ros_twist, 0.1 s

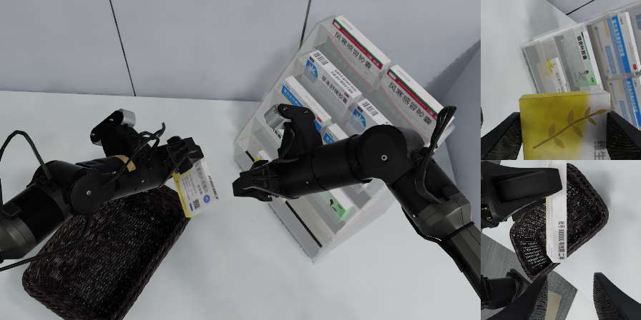R 269 -42 322, 14 67 -72, 36 -72 -60, 35. L 338 65 275, 56 -52 -65, 12 -72 68, 60. Camera -20 -7 897, 50 -3 -86, 1 -100 4

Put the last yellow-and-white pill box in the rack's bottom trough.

right_twist: {linear: {x: 0.003, y: 0.019, z: -0.029}, angular: {x: -0.02, y: 0.02, z: -0.04}}
right_gripper: {position: 0.036}
left_twist: {linear: {x: 0.005, y: -0.017, z: 0.017}, angular: {x: -0.07, y: -0.07, z: -0.11}}
left_gripper: {position: 0.057}
